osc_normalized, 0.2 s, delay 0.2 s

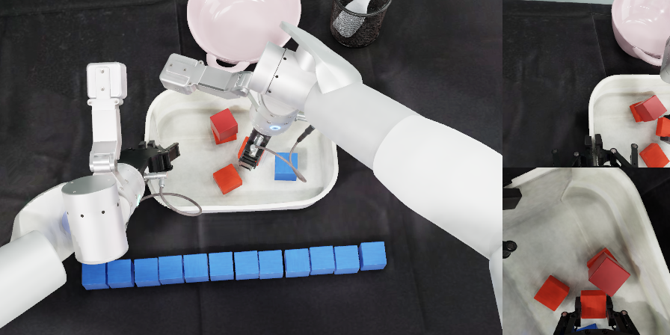R 524 -6 25, 7 15 -99, 90 -44 0, 30. L 515 139 67, 64 -14 -76, -4 -99 15, 4. Camera 91 22 1110, 35 -2 -94, -6 -100 0

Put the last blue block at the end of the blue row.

[-0.012, 0.000, 0.072, 0.011, -0.009, 0.026, -0.24, 0.000, 0.000, 0.000, 0.000, 0.000, 0.000, 1.00]
